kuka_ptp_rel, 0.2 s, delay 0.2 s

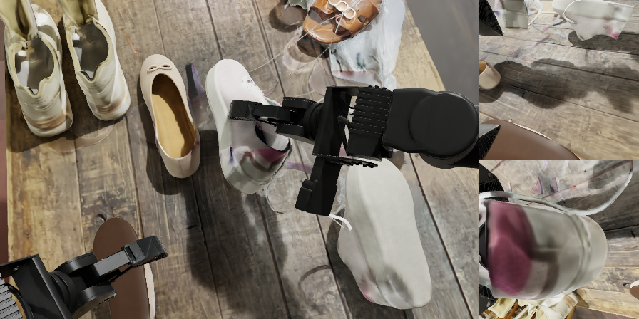R joints 76 -134 -67 -109 18 5 32, 562 -16 163, 54 48 -70, 13 77 63, 80. L joints -1 116 -5 -131 -7 -27 -22, 353 183 199, 28 -53 -80, -20 78 -59, 103. Camera 154 94 964, 39 -9 -92, -23 -97 0

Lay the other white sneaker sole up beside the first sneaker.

R: PTP_REL {A1 5.15, A2 3.49, A3 -2.56, A4 -6.32, A5 -4.37, A6 5.40, A7 -9.37}
R: GRIP(38.6)
L: PTP_REL {A1 -4.89, A2 -2.10, A3 -6.56, A4 -0.39, A5 3.59, A6 1.23, A7 6.70}
L: GRIP(108.0)
